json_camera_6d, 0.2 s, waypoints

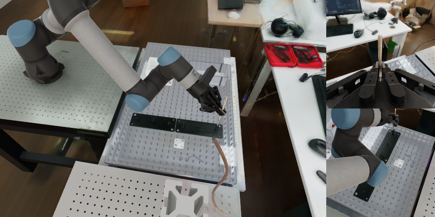R 218 8 778, 71 67 21, -49 69 -54, 5. Camera 751, 0 -62 -78
{"arm": {"position": [0.218, 0.008, 0.778], "rotation": [0.506, -0.285, -0.814, -0.485, 0.686, -0.542], "gripper": 0.005}}

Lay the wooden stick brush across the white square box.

{"arm": {"position": [0.197, -0.044, 0.763], "rotation": [0.609, -0.220, -0.762, -0.461, 0.683, -0.566], "gripper": 0.000}}
